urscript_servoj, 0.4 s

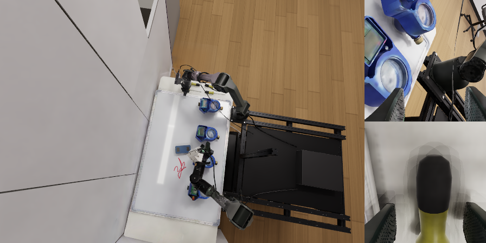R joints -20 128 -91 -1 55 -18, 408 -457 18, 1 -1 -100, -3 -100 1, 47. L joints -26 91 -59 -75 63 49, 228 -16 250, -16 -90 -41, -50 -28 82, 43. Camera 342 119 1288, 4 -24 -97, -99 -16 0
servoj([-0.3467, 2.2277, -1.5915, -0.0089, 0.9641, -0.3179]) # right
rq_move(136) # right
servoj([-0.4590, 1.5907, -1.0254, -1.3104, 1.1080, 0.8584]) # left
rq_move(147) # left

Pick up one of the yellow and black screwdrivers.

rq_move(255) # right
rq_move(148) # left
